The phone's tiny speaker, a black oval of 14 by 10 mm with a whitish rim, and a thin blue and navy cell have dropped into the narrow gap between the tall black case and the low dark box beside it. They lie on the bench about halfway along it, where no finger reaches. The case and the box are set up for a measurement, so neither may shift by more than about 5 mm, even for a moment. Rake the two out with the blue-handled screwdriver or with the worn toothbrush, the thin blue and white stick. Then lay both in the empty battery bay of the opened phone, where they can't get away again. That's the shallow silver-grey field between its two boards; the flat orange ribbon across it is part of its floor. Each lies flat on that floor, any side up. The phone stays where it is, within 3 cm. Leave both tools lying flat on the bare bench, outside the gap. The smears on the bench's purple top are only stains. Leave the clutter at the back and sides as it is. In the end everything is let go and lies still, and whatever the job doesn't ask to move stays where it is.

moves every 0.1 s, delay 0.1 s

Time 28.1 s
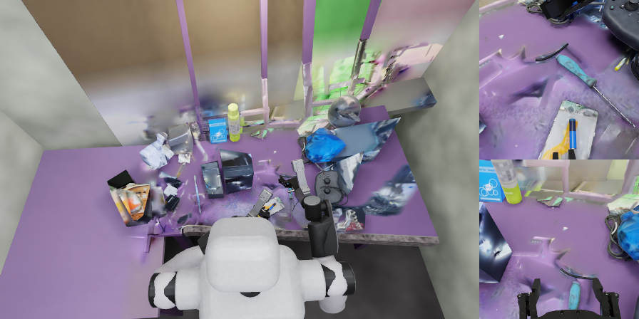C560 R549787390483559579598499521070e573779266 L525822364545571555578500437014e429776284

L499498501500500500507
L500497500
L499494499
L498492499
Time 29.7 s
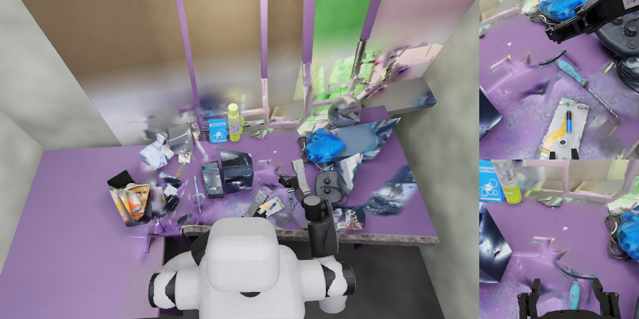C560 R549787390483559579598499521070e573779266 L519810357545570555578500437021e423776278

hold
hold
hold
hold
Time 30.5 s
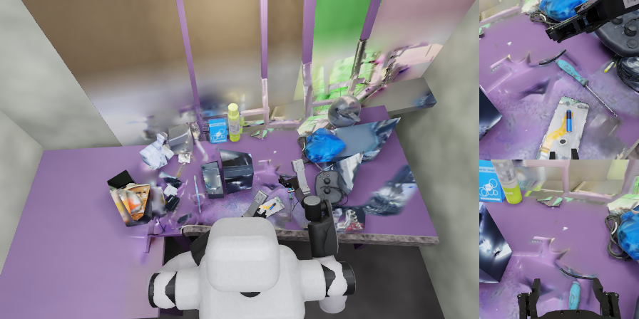C560 R549787390483559579598499521070e573779266 L519810357545571555578500437021e423776278

done
